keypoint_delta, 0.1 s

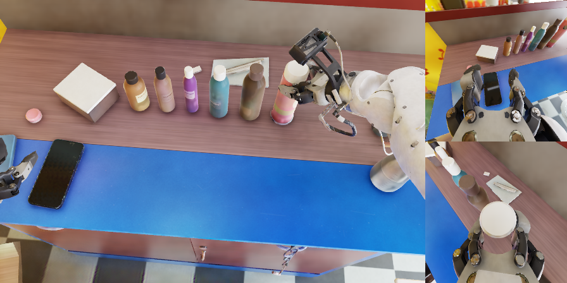R 172 640 468, -58 57 58, 71 1 70, 57. L -352 580 268, 34 25 90, 94 -1 -35, 56. Camera 781, 0 90 45, 100 0 0

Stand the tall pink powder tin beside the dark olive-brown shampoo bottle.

R498501500493502490508501507 L500500500504500498496500502
